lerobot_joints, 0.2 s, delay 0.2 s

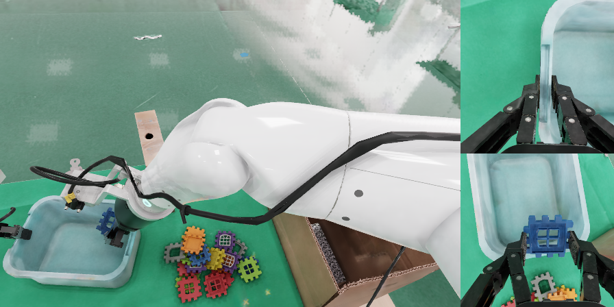R joints 104 -76 -90 75 -107 -55 85, 513 67 192, 31 40 -86, 91 -39 14, 50. L joints -94 63 65 -32 103 64 -75, 566 282 108, 28 -14 -95, -26 -96 7, 13. Camera 222 -55 745, 60 -22 -77, -23 -97 10
{"right_j1.pos": 103.7, "right_j2.pos": -76.5, "right_j3.pos": -90.2, "right_j4.pos": 74.8, "right_j5.pos": -107.3, "right_j6.pos": -55.2, "right_j7.pos": 85.3, "right_grip.pos": 50, "left_j1.pos": -93.5, "left_j2.pos": 62.7, "left_j3.pos": 65.0, "left_j4.pos": -32.2, "left_j5.pos": 102.6, "left_j6.pos": 63.9, "left_j7.pos": -74.7, "left_grip.pos": 14}

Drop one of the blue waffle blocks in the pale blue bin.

{"right_j1.pos": 96.3, "right_j2.pos": -79.1, "right_j3.pos": -91.0, "right_j4.pos": 69.6, "right_j5.pos": -113.1, "right_j6.pos": -45.7, "right_j7.pos": 83.4, "right_grip.pos": 25, "left_j1.pos": -93.5, "left_j2.pos": 62.7, "left_j3.pos": 65.0, "left_j4.pos": -32.2, "left_j5.pos": 102.6, "left_j6.pos": 63.9, "left_j7.pos": -74.7, "left_grip.pos": 3}
